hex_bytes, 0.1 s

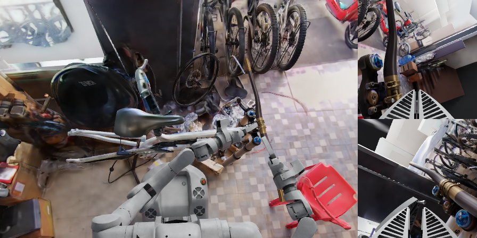R 430 1130 406, -22 20 95, 47 88 -8, 20. L 395 1149 495, 85 24 47, 39 -89 -25, 3. Camera 2434, 1 91 42, 100 -1 0

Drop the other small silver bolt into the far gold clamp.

80480B81F80A8448D0D167FD80A8007EE81E725FFF
